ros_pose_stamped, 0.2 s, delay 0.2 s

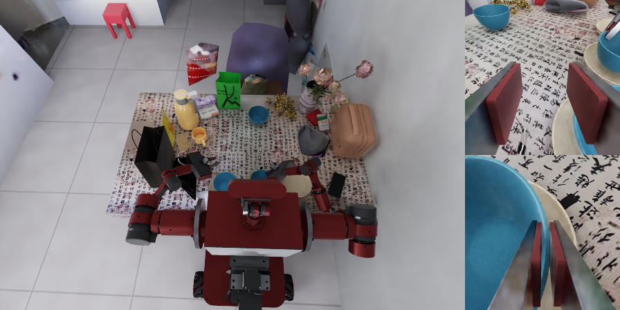R 384 -129 70, 27 52 -81, 75 -64 -17, 5. L 411 182 164, 48 -76 -44, -84 -53 1, 33. Camera -169 49 1375, 46 3 -89, 3 -100 -2
right_pose: {position: {x: 0.3842, y: -0.1285, z: 0.0705}, orientation: {x: -0.875, y: -0.374, z: -0.238, w: 0.196}}
right_gripper: {position: 0.0051}
left_pose: {position: {x: 0.4106, y: 0.1825, z: 0.1641}, orientation: {x: 0.745, y: -0.406, z: 0.461, w: 0.260}}
left_gripper: {position: 0.0331}

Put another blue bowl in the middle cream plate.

right_pose: {position: {x: 0.3843, y: -0.1285, z: 0.0684}, orientation: {x: -0.874, y: -0.374, z: -0.239, w: 0.197}}
right_gripper: {position: 0.0238}
left_pose: {position: {x: 0.4085, y: 0.1806, z: 0.1610}, orientation: {x: 0.746, y: -0.407, z: 0.457, w: 0.263}}
left_gripper: {position: 0.0335}
